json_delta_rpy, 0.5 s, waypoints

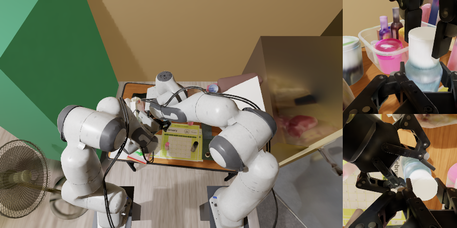R 471 23 158, 1 -1 -100, 100 -7 1, 38. L 474 17 104, 71 -65 -27, -67 -74 0, 52. Camera -92 5 1207, 47 -1 -88, -1 -100 1

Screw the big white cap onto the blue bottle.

{"right": {"position": {"x": -0.4, "y": -1.9, "z": -2.9}, "rotation": {"roll": 0.4, "pitch": 0.7, "yaw": -4.1}, "grip": 0.00}, "left": {"position": {"x": -0.1, "y": -0.1, "z": 0.0}, "grip": 0.13}}
